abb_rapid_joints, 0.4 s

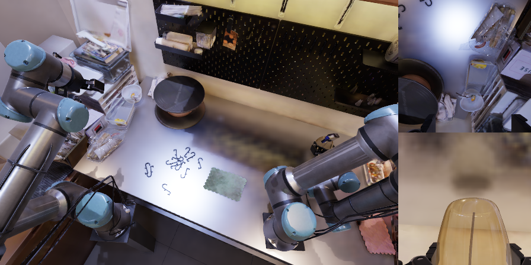R joints 12 -56 154 -220 -34 -53, 420 -624 71, 88 -10 -47, 12 99 0, 80. L joints 72 -125 111 -104 -82 -16, 381 419 437, 49 -2 -87, 0 100 -2, 88. Camera -192 -24 1038, 56 3 -83, 6 -100 0
T_ROB_R: MoveAbsJ [12.1,-56.5,154.3,-219.6,-33.5,-53.3], vmax, fine, tool0;
T_ROB_R: g_MoveTo 80.2;
T_ROB_L: MoveAbsJ [72.4,-125.5,111.3,-104.0,-82.5,-15.9], vmax, fine, tool0;
T_ROB_L: g_MoveTo 87.6;

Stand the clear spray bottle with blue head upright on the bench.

T_ROB_R: MoveAbsJ [12.1,-55.6,154.3,-220.0,-33.3,-53.6], vmax, fine, tool0;
T_ROB_R: g_MoveTo 41.0;
T_ROB_L: g_MoveTo 83.2;
